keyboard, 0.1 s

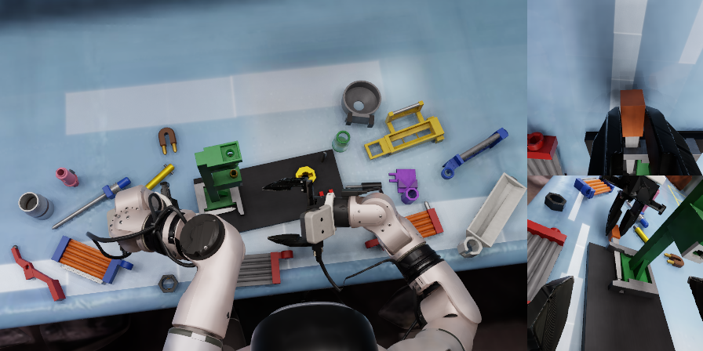R 14 860 181, -96 28 5, -9 -47 88, 83. L -157 932 183, 23 97 5, -24 0 97, 16. Camera 952, 0 96 28, 100 0 0

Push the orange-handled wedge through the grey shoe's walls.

L> f1 x16
